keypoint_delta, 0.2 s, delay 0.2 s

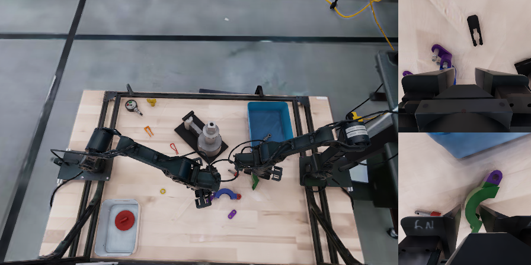R 242 1012 276, 2 100 0, 96 -2 -28, 32. L 29 966 216, 35 94 5, -20 2 98, 28. Camera 1031, 1 91 42, 100 -1 0

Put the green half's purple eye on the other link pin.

R500505500495500501504500499 L500500500501500495499500504
